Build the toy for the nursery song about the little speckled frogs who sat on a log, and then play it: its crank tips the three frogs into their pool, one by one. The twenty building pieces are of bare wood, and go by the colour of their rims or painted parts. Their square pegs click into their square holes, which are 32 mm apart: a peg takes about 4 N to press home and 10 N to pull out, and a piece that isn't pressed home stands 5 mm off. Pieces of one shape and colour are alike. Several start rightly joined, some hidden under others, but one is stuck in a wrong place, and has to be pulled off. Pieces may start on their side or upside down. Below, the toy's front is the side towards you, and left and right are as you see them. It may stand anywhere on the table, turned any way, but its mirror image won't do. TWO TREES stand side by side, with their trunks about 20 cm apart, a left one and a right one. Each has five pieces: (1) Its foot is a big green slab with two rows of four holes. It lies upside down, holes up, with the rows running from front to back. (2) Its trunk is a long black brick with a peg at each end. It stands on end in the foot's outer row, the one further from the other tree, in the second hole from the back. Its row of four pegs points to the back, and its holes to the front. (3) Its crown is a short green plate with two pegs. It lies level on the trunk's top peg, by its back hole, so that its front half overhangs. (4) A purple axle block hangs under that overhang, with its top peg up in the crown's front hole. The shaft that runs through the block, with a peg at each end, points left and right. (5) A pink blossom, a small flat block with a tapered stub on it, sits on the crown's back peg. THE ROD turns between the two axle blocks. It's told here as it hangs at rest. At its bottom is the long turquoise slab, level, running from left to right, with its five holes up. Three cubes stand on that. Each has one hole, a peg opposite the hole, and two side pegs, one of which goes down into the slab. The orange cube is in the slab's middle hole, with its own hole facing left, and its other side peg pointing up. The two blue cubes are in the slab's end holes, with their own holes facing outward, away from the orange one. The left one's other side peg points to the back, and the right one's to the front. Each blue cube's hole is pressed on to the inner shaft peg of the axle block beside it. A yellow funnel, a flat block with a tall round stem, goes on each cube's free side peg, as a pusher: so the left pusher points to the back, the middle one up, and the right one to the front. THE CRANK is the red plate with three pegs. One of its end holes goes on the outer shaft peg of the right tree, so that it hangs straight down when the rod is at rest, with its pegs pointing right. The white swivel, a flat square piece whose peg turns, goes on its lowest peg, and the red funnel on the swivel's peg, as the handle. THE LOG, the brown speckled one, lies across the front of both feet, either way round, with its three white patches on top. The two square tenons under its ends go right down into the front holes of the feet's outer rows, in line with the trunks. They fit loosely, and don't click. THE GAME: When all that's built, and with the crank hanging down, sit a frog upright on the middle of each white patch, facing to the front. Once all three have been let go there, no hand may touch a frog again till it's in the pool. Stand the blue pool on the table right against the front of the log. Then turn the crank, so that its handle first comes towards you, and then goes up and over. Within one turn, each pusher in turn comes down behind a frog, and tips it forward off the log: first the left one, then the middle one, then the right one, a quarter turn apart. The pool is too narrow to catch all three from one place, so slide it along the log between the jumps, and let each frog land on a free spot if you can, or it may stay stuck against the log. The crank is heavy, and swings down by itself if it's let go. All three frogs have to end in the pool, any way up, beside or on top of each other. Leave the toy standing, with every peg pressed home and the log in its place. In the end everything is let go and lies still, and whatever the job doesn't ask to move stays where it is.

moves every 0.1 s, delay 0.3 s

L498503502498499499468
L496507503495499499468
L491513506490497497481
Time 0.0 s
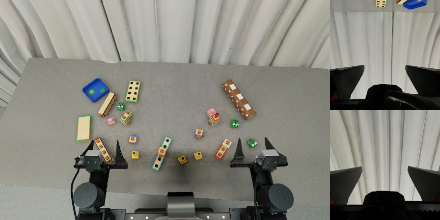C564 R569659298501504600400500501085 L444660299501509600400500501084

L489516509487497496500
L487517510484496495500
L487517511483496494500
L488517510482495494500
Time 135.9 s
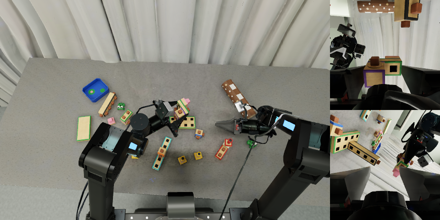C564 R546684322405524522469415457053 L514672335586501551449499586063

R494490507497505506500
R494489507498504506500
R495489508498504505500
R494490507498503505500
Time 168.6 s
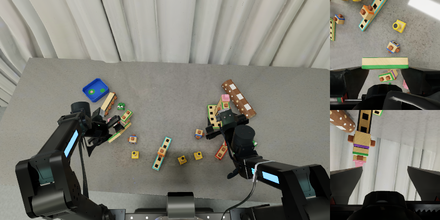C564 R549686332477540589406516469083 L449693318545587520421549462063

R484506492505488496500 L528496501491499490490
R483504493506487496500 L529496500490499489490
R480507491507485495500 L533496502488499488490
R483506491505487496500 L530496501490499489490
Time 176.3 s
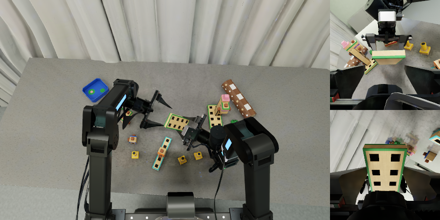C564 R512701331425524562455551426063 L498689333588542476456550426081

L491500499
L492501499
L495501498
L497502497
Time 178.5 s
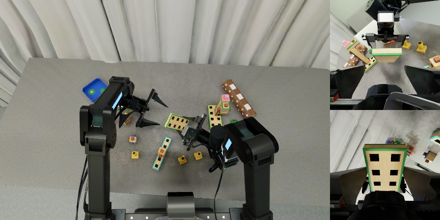C564 R512701331425524562455551426063 L494688333587543476455550426081

L467502507510506508500
R497502501497501500490 L462506506513508510500
R495503502494501500490 L461508506515509510500
R490505503489503501490 L463510505516510511500
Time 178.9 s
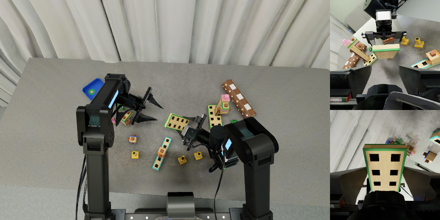C564 R512701331425524562455551426063 L489687335585547476451552430054

R486508504485504501490 L465511505516510511500
R484510504481506500490 L467511506517510511500
R485511505479507500490 L468509508518510511500
R486512504478508499490 L468509508518509511500
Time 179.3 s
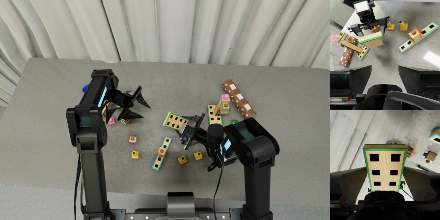C564 R509702332427530561454544423063 L474690338575562478438556446054

R487513504477508498490 L469510508518509511500
R487512503478509497490 L470510509518509511500
R487512503478509497490 L470510510518510512500
R487512502479510496490 L470509510518510512500
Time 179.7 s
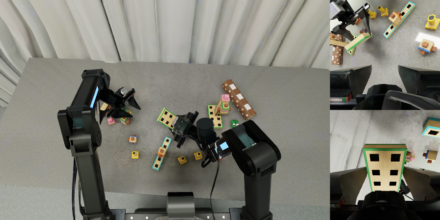C564 R504706333433546558447526419063 L463694340564575485425557465054

R488511502479510495490 L470509510518509511500
R488511502480511494490 L469509510518509511500
R488512502481511493490 L469510511519509511500
R488515501481511491490 L469510512519510512500
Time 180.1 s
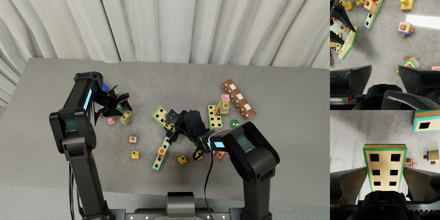C564 R499709335442563551439508421063 L452698342552585495415551485054

R489516500481512490490 L470509513519510512500
R489516501482512490490 L469510514519509512500
R489517501483512489490 L468510514519509511500
R489518500484512487490 L467511515519509511500
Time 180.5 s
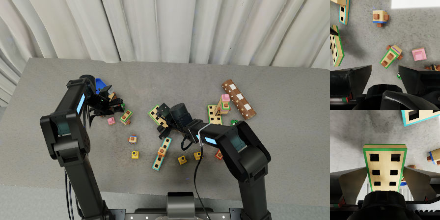C564 R493712337455579542429498429063 L441702344540591508409540505054

R489519500485513486490 L467511516519510512500
R492520499488511486490 L468511517518509511500
R497520498490509488490 L472510517516508510500
R499517498493507490490 L477509514514506508500
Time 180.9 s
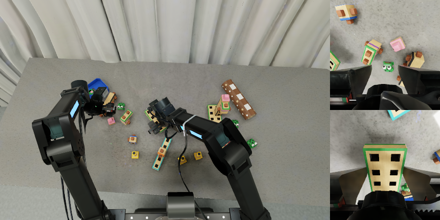C564 R488717338472591531419496441063 L429708347530593523406525522054

R500515498495505493490 L484510511510505506500
R500513498498503496490 L489509511508504505500
R501511498499501497490 L491508510507503504500
R501509500 L492506508506502503500
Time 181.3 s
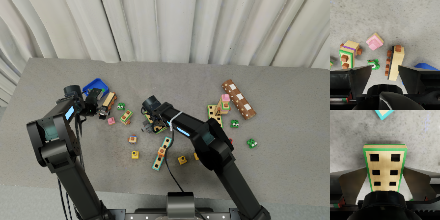C564 R485723339487596523413501450063 L420712351523590536406511533054

R500508500 L493505507505502503500
R499506501500501499490 L496503505503501502500
R499506501 L498504505503501501500
R499506501 L499505505
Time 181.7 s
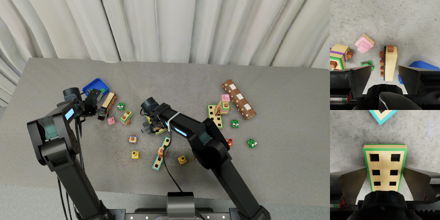C564 R486727338491597521413502451063 L417716354521589542407504537054

R499507501 L500506506503501501500
R499506500 L500504505
R500505500 L500501504
R500505499 L500499503
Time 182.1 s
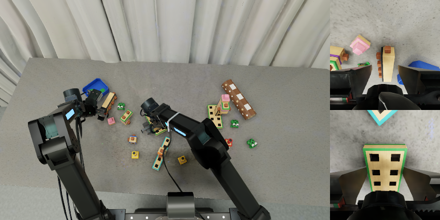C564 R486728338491597522412502452063 L416718355520588543408502538054

R500505499 L500499502
R501505499 L500499502
R501505499 L500499502
R500505499 L500499502
R500505499 L500499502
R501505499 L500499502
R501505499
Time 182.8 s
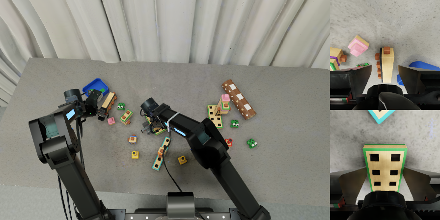C564 R485728338490597522412502452063 L416718355520588544408501539054

R500505499
R500505499
R501505499
R501505499
R500505499
R500505499
R501505499
R500505499
R500505499
R501505499
R501505499
R500505499
R500505499
R500505499
R501505499
R501504499
R501502499
R501502499499500499517
R501503499499500499517
R501503499499500499515
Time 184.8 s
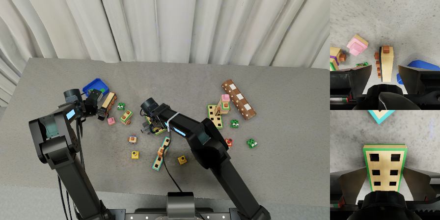C564 R485728338490597522412502452063 L416718356519587545408501539054

R501502499
hold
hold
hold
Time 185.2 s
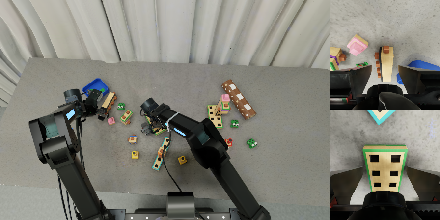C564 R485728338491597522412502452079 L416718356519587545408501539054

L501503502
L502506504
L502510505
L503511505
L501508504
L501507503
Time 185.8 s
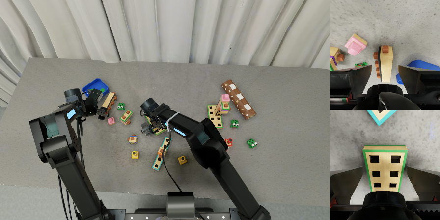C564 R486729338491597521412503452079 L416719357520587545408501539054

L501507503
L501508503
L501507503
L500506503
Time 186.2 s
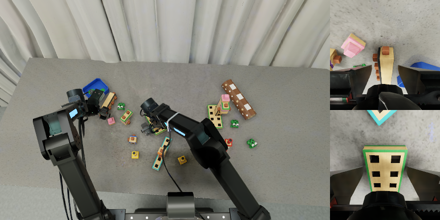C564 R486729338491597521412503452079 L416722358520587545408501539054

L501507503
L500506502
L500504500
L499502499
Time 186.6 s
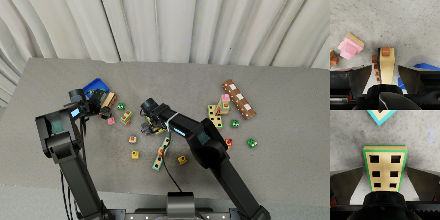C564 R486729338491597521412503452079 L417724360520587545408501539054

L498502499499499501460
L499502499499499501460
L499502499499500501460
L499502498499500501468
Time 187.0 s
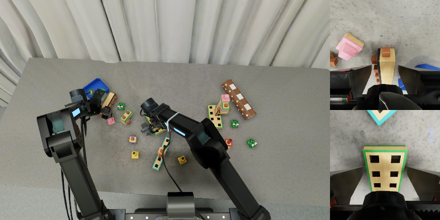C564 R486729338491597521412503452079 L417725360520587545408501539047

L499502498499500501468
L499502498499500501468
L499502498
L499502498
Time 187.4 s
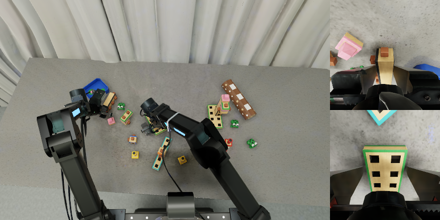C564 R486729338491597521412503452079 L417725361520587545408501538032

L499502498
L499502498
L499502498
L500502499
L500502499
L500502499
L500502499
L500502499
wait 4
R501494499 L500494499
R501488497 L500487499
R507479493 L501478500497496497490
R510472491 L502469503495491492490
R519472490 L504466509495489490490
R527477489 L507468511495488489490
R527482491 L509474509495489489490
R526482491501499503500 L510478509496490489490
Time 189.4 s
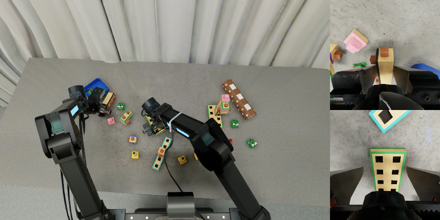C564 R489722335493598521412504452079 L417720360519590539405506532032

R526482489501499503500 L510481509495490489490
R528481489501499503500 L510481510495490489490
R518485493501499503500 L508484508497493491490
R518486493501499503500 L509485507498493491490
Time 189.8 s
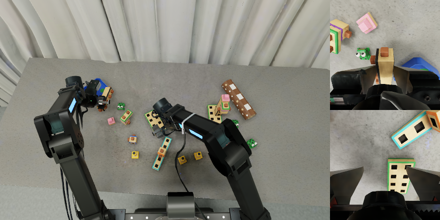C564 R502716330494598521412504453079 L418712362522591535403516518032

R523486489501499503500 L511485508497492491490
R530483488501499503500 L512482510496490490490
R519486494501499503500 L511485508497493491490
R519487493501501503500 L511487505497493491490
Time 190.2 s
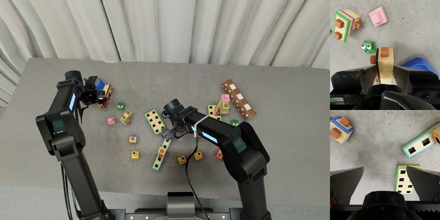C564 R511712326494598521412504453079 L420708364526592531403525507032

R523487488501503503500 L513487504496491491490
R531484487501505503500 L515485505496490490490
R519487493501503503500 L513487506498493492490
R519488493501505503500 L513489504497493491490
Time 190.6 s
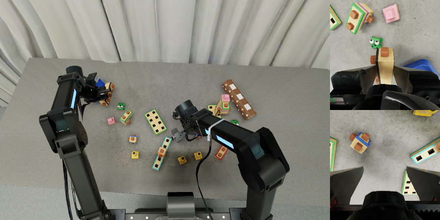C564 R522708322494598521411504455079 L423705366530592527405532496032

R525487488501508503500 L514489503496491491490
R532485487501510503500 L516487503496490490490
R521489491501507502500 L512488504498493492490
R520489491501508502500 L513489503498492491490
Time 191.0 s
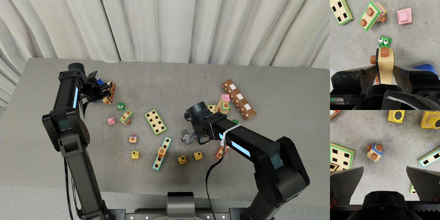C564 R532704318495597523408504461079 L427703366534591524409538484032

R526487488501511502500 L514490502496491491490
R533485487502514502500 L516489502495490490490
R522490490501509502500 L512489503498493492490
R522490490501509502500 L513490502497492491490
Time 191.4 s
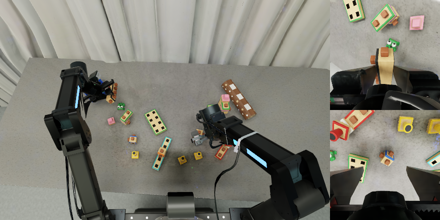C564 R542700314496597524404503472079 L431701366538590522414543473032

R527488488501511502500 L514489501497491491490
R532486486502514502500 L516488501496490490490
R520490491501509502500 L511489503498493492490
R521490491501509502500 L512487503498492492490
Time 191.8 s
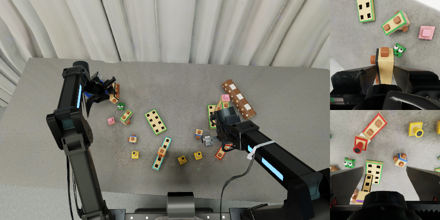C564 R553697310500597525401503486079 L435700365543588520421547461032

R527489488502510502500 L513487502497491491490
R532487486502513502500 L515487501496490490490
R520491490501508502500 L512487503498493492490
R520490490501507502500 L512487502498492492490
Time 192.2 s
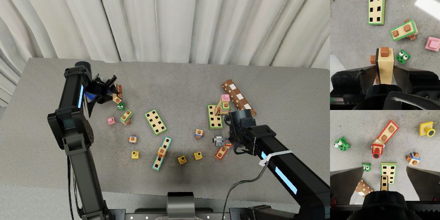C564 R563693307503596526400503501079 L439699365547586518429549450032

R526489488502509502500 L513488501497491492490
R532487486502511502500 L515487501496490490490
R519491490501506502500 L512487504499493492490
R518490490501505502500 L514487502497491491490
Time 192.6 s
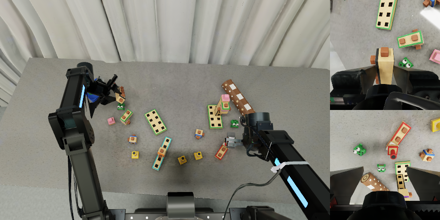C564 R574690303507596526401503515079 L443699363551584517438550440032

R524488490502506502500 L517486501495487489490
R520489493503505502500 L515487502497490490490
R511492496503502502500 L516486502496489490490
R507492497503501502500 L519486500494487488490
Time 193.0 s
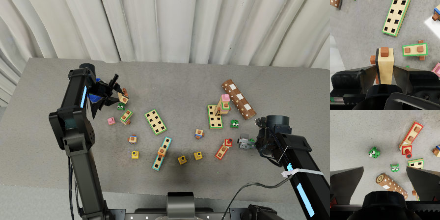C564 R584687298509596525404502527079 L447698362556581517449550430032

R504493499 L521485498493484486490
R500495502 L523484499493484486490
R498496503502499502500 L522484499493484486490
R498496503502499502500 L522484499492484485490
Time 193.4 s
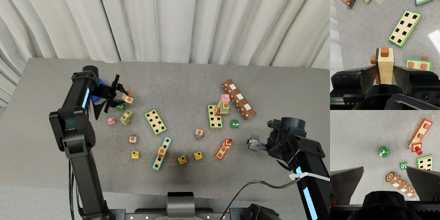C564 R590685295511596525405502532079 L453697360562577518466546418032

R497496502502499501500 L522484497492484485490
R497496502503499501500 L522483496492484485490
R497496502503499501500 L522482495492484485490
R497497502502499501500 L522482495492484485490
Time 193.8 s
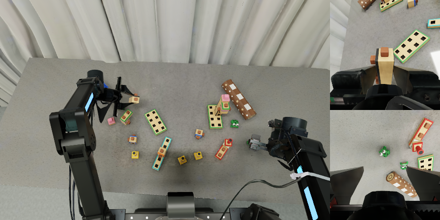C564 R590685295510596525405502532079 L461695357568570521489539408032

R497497502 L521483492492484486490
R497497502502499502500 L520482490492484485490
R498497502502499502500 L517483486492484485490
R498497502503499501500 L515485484492485485490
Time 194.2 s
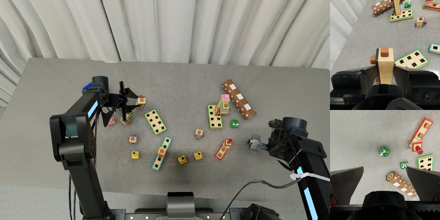C564 R590685295511596525405502532079 L469693353573563527513526404032

R498496503503499501500 L511493487493486486490
R498496503503499501500 L509498492495488488490
R497496503502499501500 L507499496497491490490
R498496503502499501500 L505498500499494493490
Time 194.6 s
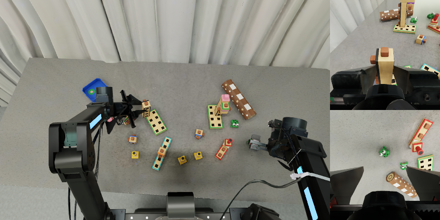C564 R590685295510596525405502532079 L474692346575557534535510407032

R497497503503499501500 L502498503501497495490
R497497502503499501500 L501499504501498496490
R498496503503499501500 L501500503501499496490
R498496503503499501500 L501499502501499496490
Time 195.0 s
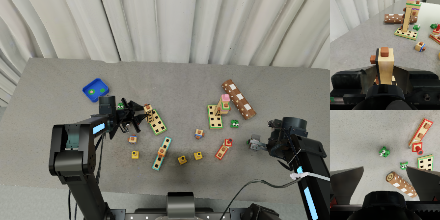C564 R590685295510596525405502532079 L476696343575553539545501411032

R498496503502499501500 L502499502502499497490
R498496503502499501500 L502498502502500497490
R498496503503499501500 L501496503502500498490
R497496502503499502500 L501496501
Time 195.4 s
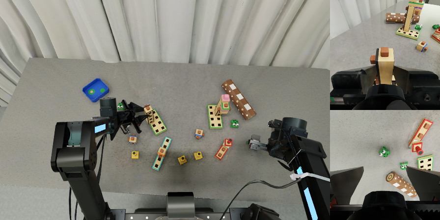C564 R590685295510596525405502532079 L476699343576552540547499412032

R497497502503499501500 L500496501
R498497502 L500496501
R498497503 L500496501
R498496503 L500496501
